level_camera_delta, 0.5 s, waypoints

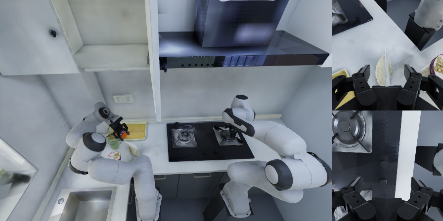R 466 898 732, 1 100 -2, 9 -2 -100, 85. L -331 992 765, 55 76 -33, -49 -3 -87, 62. Camera 1193, 0 68 73, 100 0 0

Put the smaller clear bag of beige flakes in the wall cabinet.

L537583481501504495501
